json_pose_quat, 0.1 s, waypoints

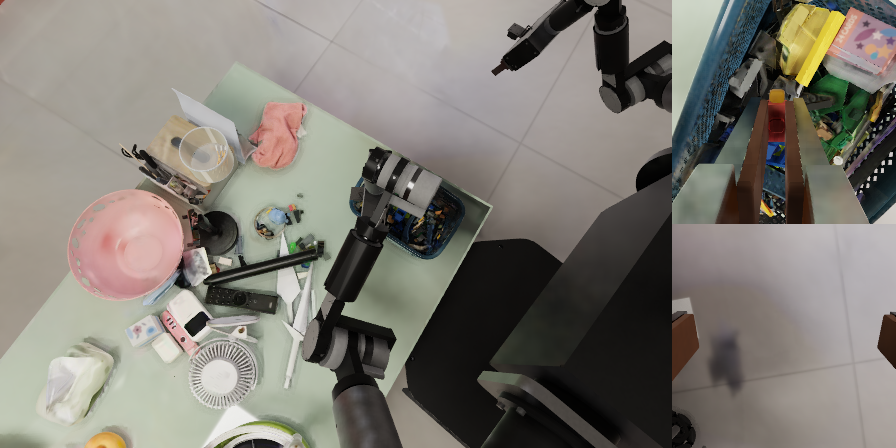R 407 -479 158, 28 1 -96, -2 -100 -2, 74. L 408 9 156, -2 -13 -99, 55 -83 10, 6. Camera 268 311 1146, 18 -20 -96, -76 -66 0
{"right": {"position": [0.407, -0.479, 0.158], "rotation": [0.007, -0.990, 0.012, -0.141], "gripper": 0.074}, "left": {"position": [0.408, 0.009, 0.156], "rotation": [0.061, 0.956, 0.285, -0.030], "gripper": 0.006}}

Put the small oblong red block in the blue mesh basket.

{"left": {"position": [0.394, -0.043, 0.154], "rotation": [0.074, 0.982, 0.168, -0.034], "gripper": 0.000}}
